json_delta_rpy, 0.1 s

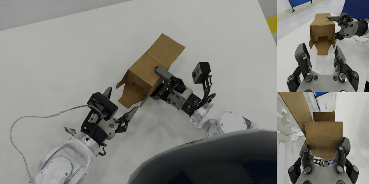R 447 -77 130, 81 58 -1, -16 21 -97, 94. L 404 26 149, 56 -79 -26, -81 -58 0, 77. Camera 171 49 1025, 27 -8 -96, -27 -96 0

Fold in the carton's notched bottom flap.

{"right": {"grip": 0.68}, "left": {"grip": 1.00}}
